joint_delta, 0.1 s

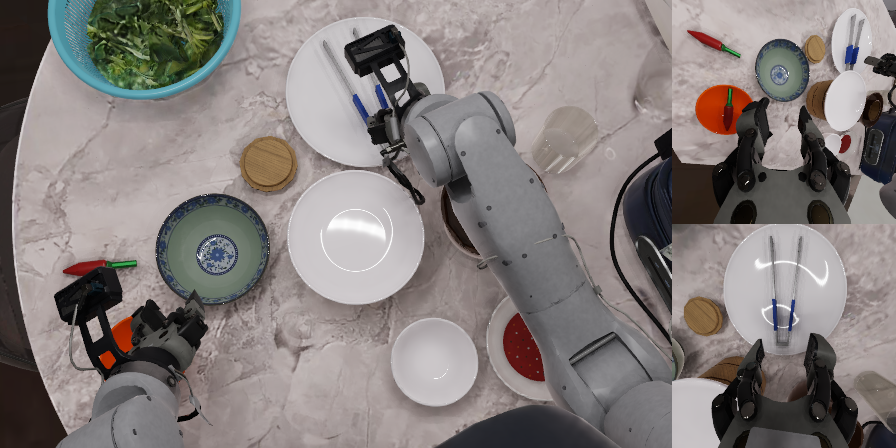R joints -61 -85 84 -88 -86 7 78, 536 -229 96, 50 0 -87, -2 -100 -1, 59. L joints 83 -95 -85 -123 74 13 -85, 413 126 181, 53 -34 -78, -1 -92 40, 37. Camera 225 19 1153, 20 -10 -98, -46 -89 0

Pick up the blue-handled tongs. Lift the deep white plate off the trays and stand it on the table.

R606477492681488519501499 L483474529557451590476499
